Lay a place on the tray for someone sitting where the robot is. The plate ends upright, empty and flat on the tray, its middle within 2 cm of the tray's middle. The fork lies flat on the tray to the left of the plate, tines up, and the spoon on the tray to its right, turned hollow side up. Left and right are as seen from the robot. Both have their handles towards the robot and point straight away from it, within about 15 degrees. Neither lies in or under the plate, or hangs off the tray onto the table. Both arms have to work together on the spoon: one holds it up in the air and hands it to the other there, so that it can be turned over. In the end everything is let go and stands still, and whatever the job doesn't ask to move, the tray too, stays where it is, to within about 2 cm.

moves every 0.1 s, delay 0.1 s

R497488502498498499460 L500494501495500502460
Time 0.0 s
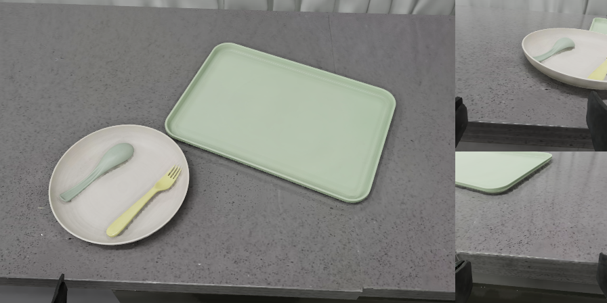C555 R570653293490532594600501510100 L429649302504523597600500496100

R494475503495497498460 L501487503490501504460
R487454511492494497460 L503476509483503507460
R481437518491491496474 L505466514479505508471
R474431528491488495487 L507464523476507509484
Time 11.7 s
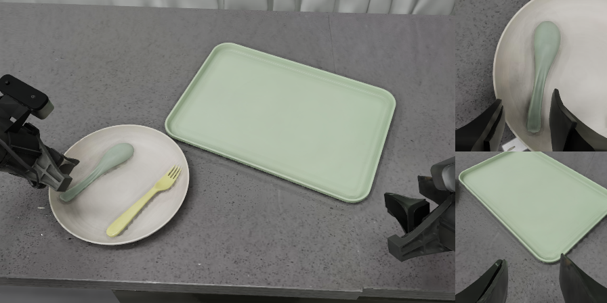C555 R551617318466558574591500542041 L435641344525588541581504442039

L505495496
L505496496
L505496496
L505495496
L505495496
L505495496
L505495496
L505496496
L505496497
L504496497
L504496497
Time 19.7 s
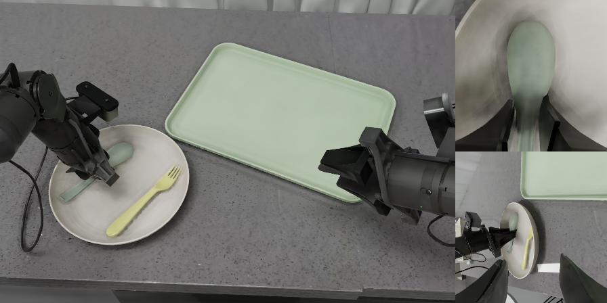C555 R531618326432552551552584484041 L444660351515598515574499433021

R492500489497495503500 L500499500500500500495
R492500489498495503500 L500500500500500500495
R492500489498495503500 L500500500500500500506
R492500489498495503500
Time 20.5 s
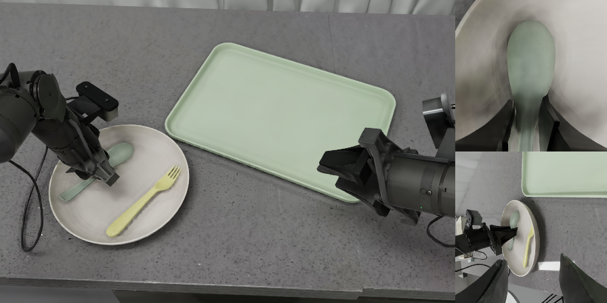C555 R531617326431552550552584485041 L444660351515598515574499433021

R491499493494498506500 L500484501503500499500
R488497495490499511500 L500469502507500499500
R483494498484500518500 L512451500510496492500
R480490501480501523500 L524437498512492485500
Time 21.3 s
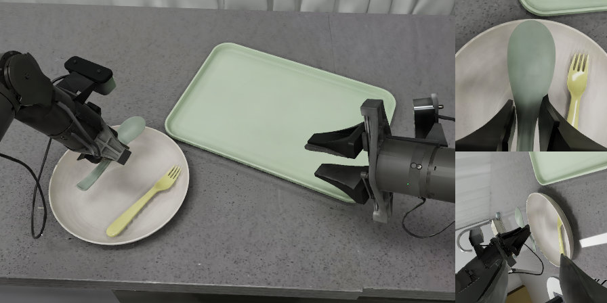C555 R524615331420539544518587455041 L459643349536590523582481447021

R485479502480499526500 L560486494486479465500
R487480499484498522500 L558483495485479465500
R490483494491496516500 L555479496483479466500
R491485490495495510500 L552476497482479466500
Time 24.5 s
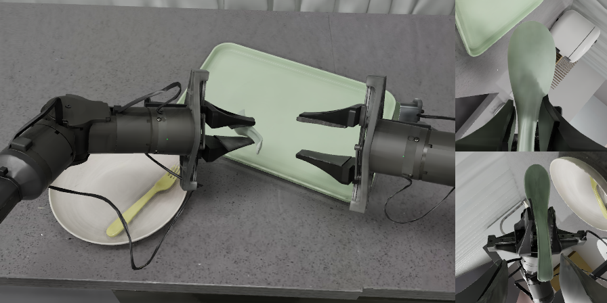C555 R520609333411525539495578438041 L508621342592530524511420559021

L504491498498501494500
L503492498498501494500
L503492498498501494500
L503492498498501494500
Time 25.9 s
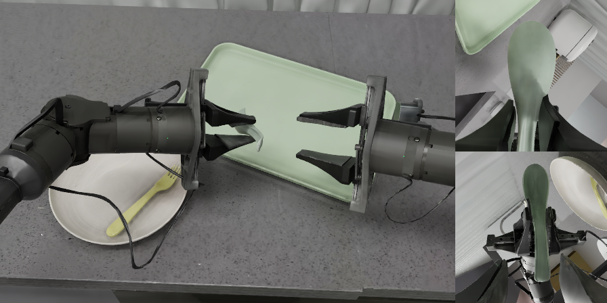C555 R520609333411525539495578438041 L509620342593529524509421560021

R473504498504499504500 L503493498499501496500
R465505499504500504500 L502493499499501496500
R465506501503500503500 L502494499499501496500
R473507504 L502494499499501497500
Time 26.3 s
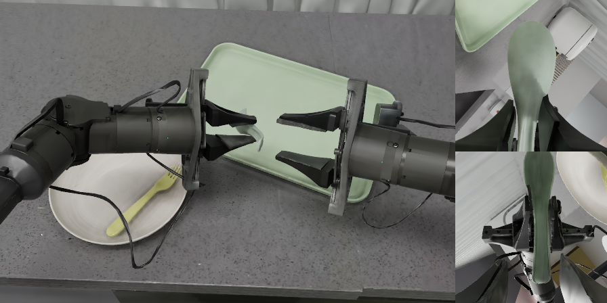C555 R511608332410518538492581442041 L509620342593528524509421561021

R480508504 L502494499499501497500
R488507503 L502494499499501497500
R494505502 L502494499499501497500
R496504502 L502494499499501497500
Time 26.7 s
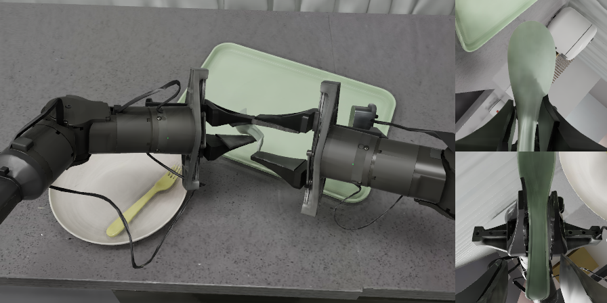C555 R507609332410518539491580441041 L509620342593528524509421561021

R497504501 L502494499499501497500
R497504501 L502494499499501497500
R498503501 L502494499499501497500
R498504501 L502494499499501497500
R498504501 L501495499
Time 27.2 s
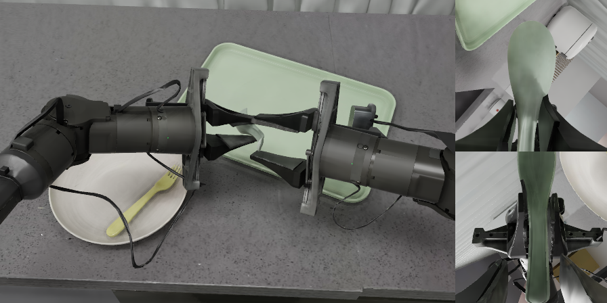C555 R507609333410518539490580441041 L509619342593527523508421561021

R498504501 L501497499
R497504501 L500498500
R497504501
R497504501
R498503501
R498503501
R498503501500500498495
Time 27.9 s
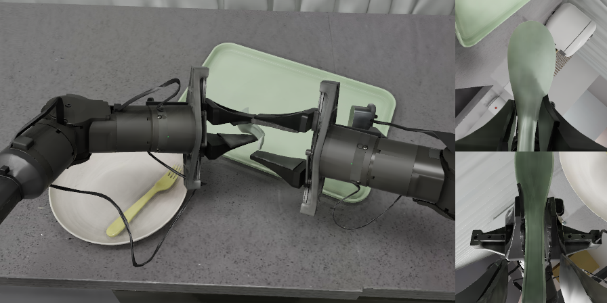C555 R507609333410518539490580441041 L509619342594527522508421561021

R497503500500500498495
R497503500500500498492
R498503500500500499492
R498503500500499499492
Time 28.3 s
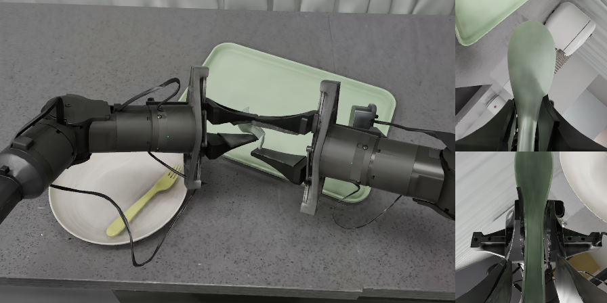C555 R507610333410518540490580441033 L510619342594526522507421561021

R498503500500499499492
R497503499500499498492
R497503499500499498492
R497503499500499499492
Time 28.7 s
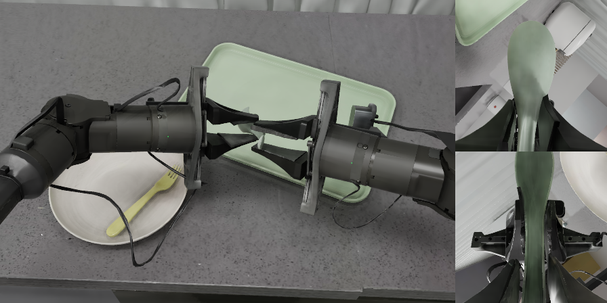C555 R507609333410518540490580441021 L510619342594526522507421561021

R497503499500499498492
R497503499501499498493
R497503499500499498494
R498503500501499498495
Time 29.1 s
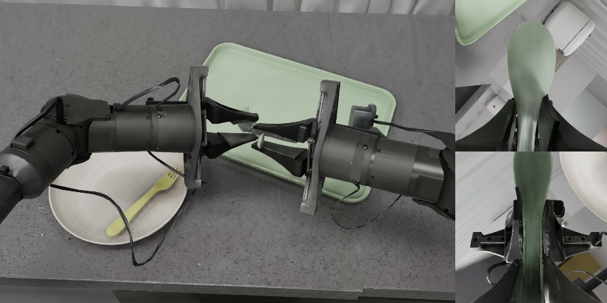C555 R507609333410518540490580441015 L510618342594526522507421561021

R498503500500499498495
R498503499501499498506
R497503499
R497503499
R497503499
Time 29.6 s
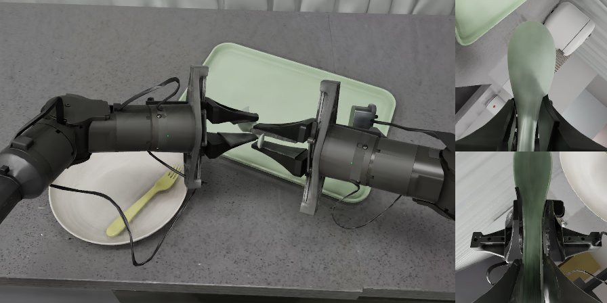C555 R507610333410518540490580441015 L509618342594526522507421561021

R497503499
R497503499
R498503500
R498503500
R498503500
R498503500
R498502500
R498502500
R499502500
R499502500
R499502500
R499502500
R499502500
hold
L500500500500500500515
L501500500500500500515
L501499500500500500510
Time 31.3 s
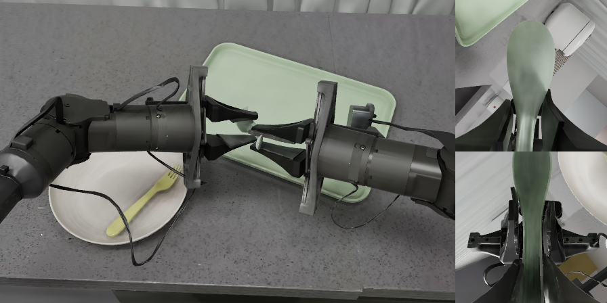C555 R506611333410520539492581442015 L509619342594526523507421561034

R501498500 L500499500
R501497501
R501498501
R501498500
R500498500
hold
R501498500 L486498498501500501500
R501498500 L472498496502500502500
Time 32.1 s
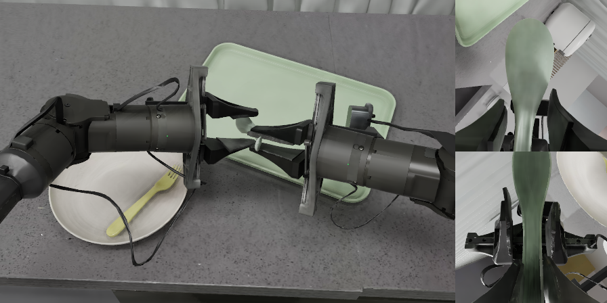C555 R506611333410520539493581442015 L509619342594526522508421561036

R513501500500500499500 L470506490510504510500
R524504499501499496500 L474513485518507518500
R527516502506497486500 L479519482525510524500
R523525503510494477500 L482523481527512526500
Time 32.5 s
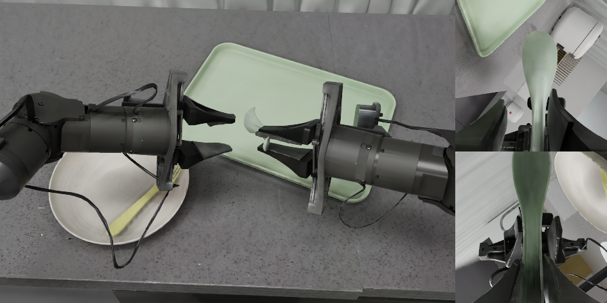C555 R510612334411523539496582443015 L500621340592534521519417552036

R523530507514492471500 L480524484527512527500
R526534513515492468500 L478524487527512527500
R533535518514493467500 L475523491527512527500
R537534522514495466500 L473523495527512527500
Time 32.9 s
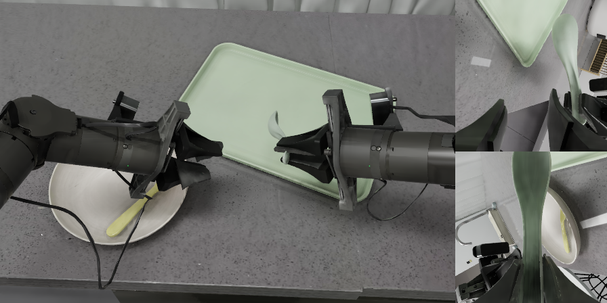C555 R517622336418545536528585456015 L494628333583552518548415521036

R544531526515495465500 L475520499523510524500
R548528529515496465500 L478516501519508520500
R554523532516497465500 L484511505513504513500
R558519534516498464500 L490507507508501507500
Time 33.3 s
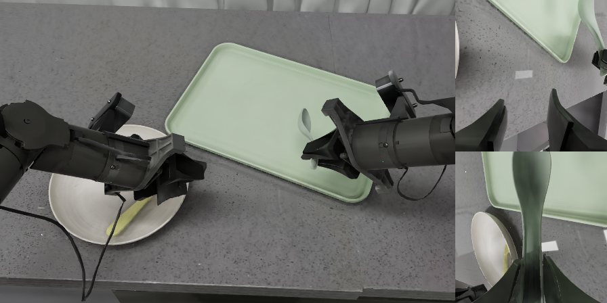C555 R531633342439571536566570474015 L486633330573566519568427493036

R562512537516498464500 L494505508505499504500
R565507539517499464500 L495504508504498503500
R559501535515500469500 L495504508504497503500
R552497531514500474500 L495503508504497502500
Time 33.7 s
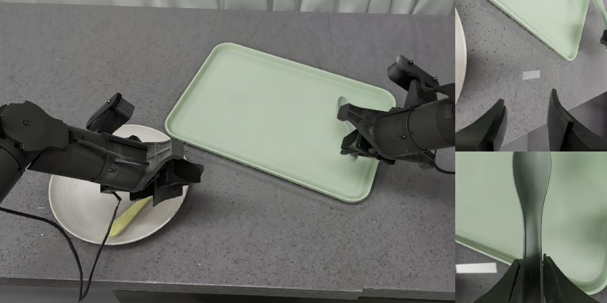C555 R549638350466585541589543486015 L486634330572566519569428491036

R535494523511501484500 L496503508504497502500
R523493517509502491500 L496503508504497502500
R514492513508503495500 L496503509504497502500
R512491512508504497500 L496503509504497502500
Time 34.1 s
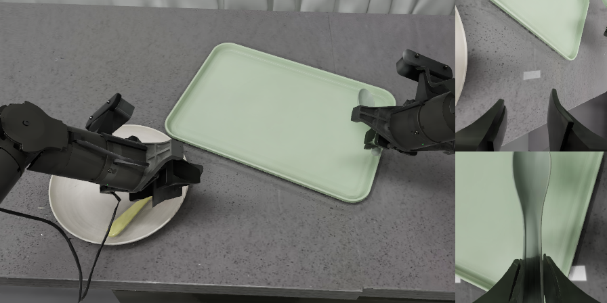C555 R555639353474587543594533489015 L486634330572566519569428491036

R512491512508504497500 L496503509504497502500
R511491512508504497500 L496503509504497502500
R511491512508504497500 L496503509504497502500
R511491512508504497500 L496503507503498502500
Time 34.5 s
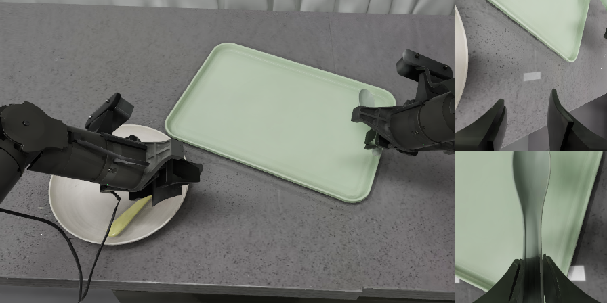C555 R555639353475587542594533489015 L486634331572566521569428491036

R511491512507504497500 L498502504
R510491512508504498500 L499501502
R509491511507503498500
R508491511507503499500
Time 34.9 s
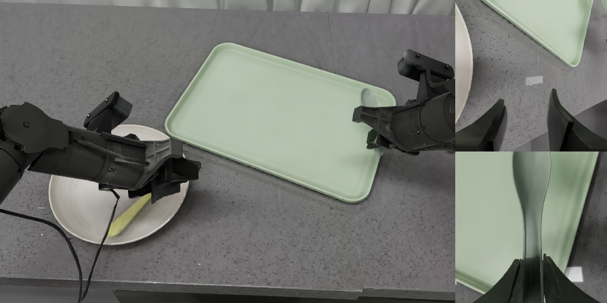C555 R556639353476587543594532489015 L485634332571567523570429491036

R508491510506503499500
R508491510506503499500
R507491510506503499500
R507492510506503499500
R507492510506503499500
R507492510506503499500
R507492510506503499500
R507492510506503499500
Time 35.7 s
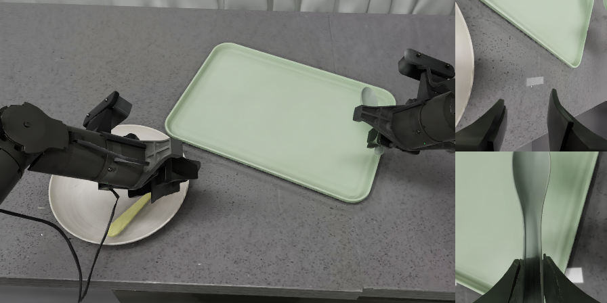C555 R556639353476587544594532489015 L485634332571567523570429491036

R506492508506503499500
R505494506504502499500
R503495503
R502496501
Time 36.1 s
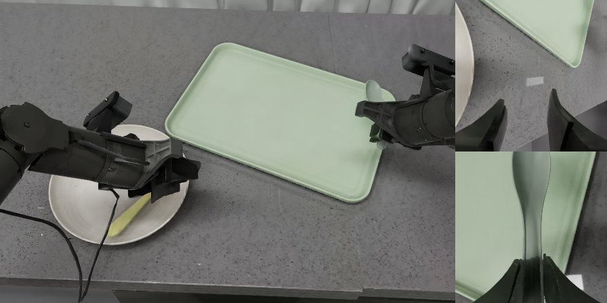C555 R557638355478585547594531488015 L485634332571567523570429490036

R502496501
R502496501
R502496501
R501496501
R501496501
R501496501
R501496501
R501496501
R501496501
R504505505502502495500 L496503499503502504500
R507514510503504490500 L492505498507505507500
R506526518506505482500 L484508497512509514500
R502537523508505477500 L478509496515511518500
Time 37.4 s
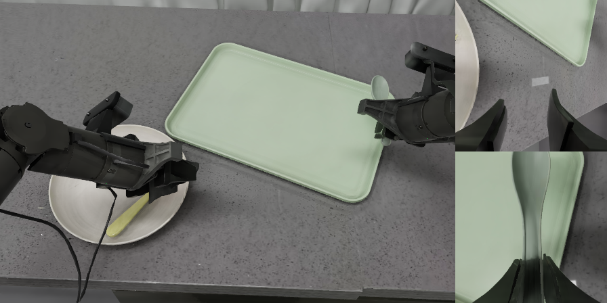C555 R560638358485585551596525486015 L484636333568569523573433485036

R494541524510501478500 L473510495517513522500
R488537524511498480500 L471510495518514524500
R489528516507496487500 L469509497519515525500
R494522509503497493500 L467508498519516526500
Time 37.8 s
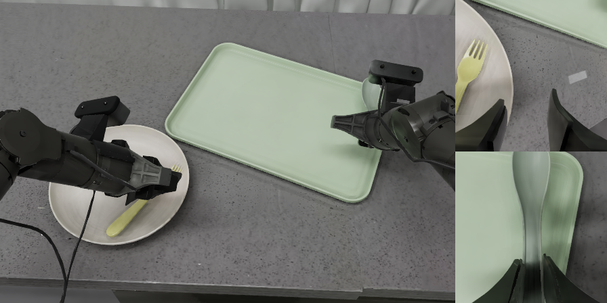C555 R558650365505581558599505485015 L475638332556578528581455462036

R499517503500498496500 L467506499518516526500
R500515500499498497500 L467505500517515526500
R500511499499498497500 L471504502514512522500
R500508499499498497500 L475503503511510518500
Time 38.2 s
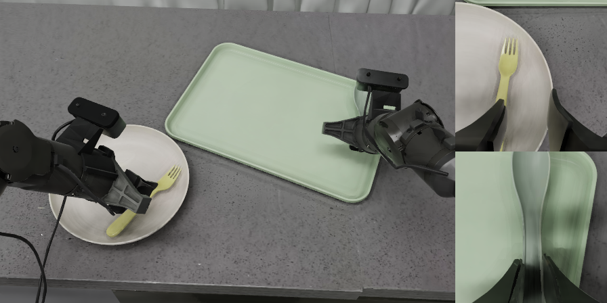C555 R557655366506581559599503486015 L465639332540585535578488438036

R501505499499498497500 L483502504507505512500
R501504499500498497500 L489502504505502507500
R501503499500498497500 L492502503503500504500
R501503499500498497500 L494501503503499503500
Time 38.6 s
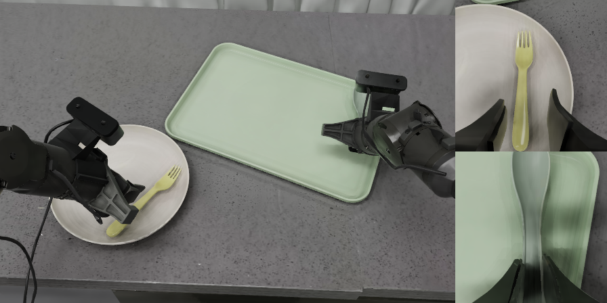C555 R557655366506581558599503486015 L462639332536586536575497433036

R501503499500498497500 L495501504502499502500
R501503499500498497500 L495502504502499502500
R501503499500498497500 L494502504502499502500
R501503499500498497500 L494502504502498502500
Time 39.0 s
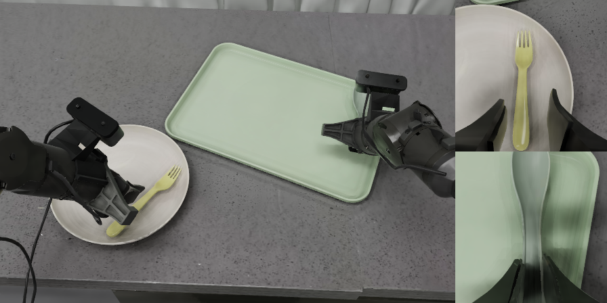C555 R557655366506581558599503486015 L462639332536586536574497433036

R500503499 L494502504502498502500
R500503499 L494502504502498502500
L494501504502498502500
L495501504502498502500
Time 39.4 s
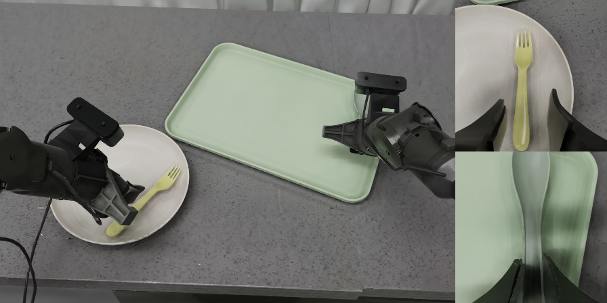C555 R557656366507581559599501487015 L462639332536586536574498433036

L495502504502498502500
L494502504502498502500
R499501500500500500518 L498512511501498502500
R499500500500500500518 L502523518501497503500
R500500500500500500511 L508540526499497504500
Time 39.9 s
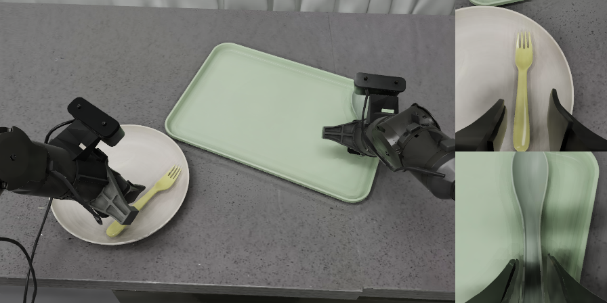C555 R557656366507581559599500488031 L463640333536586537574498432036

L512555530498497504500
R500488496 L508549525499497504500
R499475493 L503537517500498503500
R499465488499506506500 L499523511502498502500
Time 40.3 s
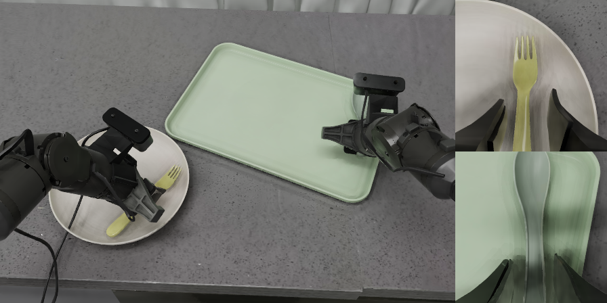C555 R557656366507581558599500488032 L467654339534588534574497433036

R498457485500512513500 L497516507502498502500
R496461485499519521500 L497511505502499502500
R495469486499523526500 L496507504
R494475487498524529500 L496504504
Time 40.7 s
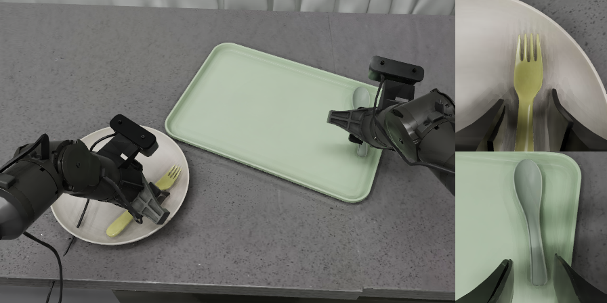C555 R555644362503581558595516473032 L468659340533588534575498434036

R495477488498525530500 L496503503
R495476489497524529500 L496503503
R494475489497523529500 L496503503
R494477491498519525500 L496503503
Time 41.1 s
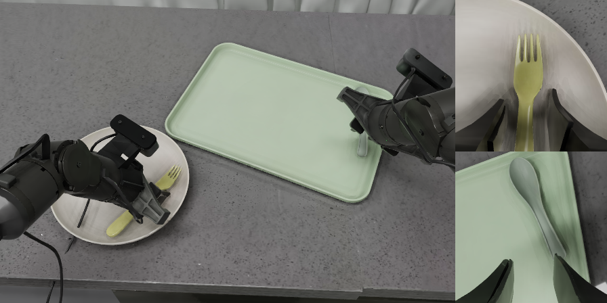C555 R554639359495582557579538452032 L468659340533588534575498434036

R495480493498516521500 L496503503
R496486496499510514500 L496503502
R498490498499506508500 L496502501
R499493499499502504500 L497501501
